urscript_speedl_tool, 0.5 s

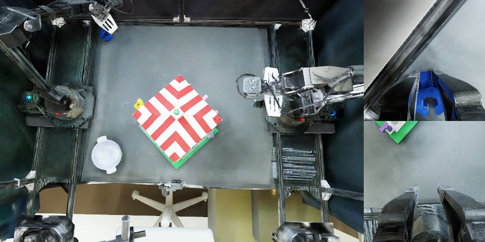R 245 724 204, -33 94 1, 3 0 100, 24. L -329 915 611, 15 96 25, 67 8 -74, 17. Camera 935, 0 98 18, 100 0 0

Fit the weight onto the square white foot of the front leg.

speedl(in_tool([0.000, 0.000, 0.000, 0.00, 0.00, 0.00]), a=5) # right
rq_move(149) # right
speedl(in_tool([0.005, 0.010, -0.039, 0.00, 0.00, 0.00]), a=5) # left
rq_move(255) # left
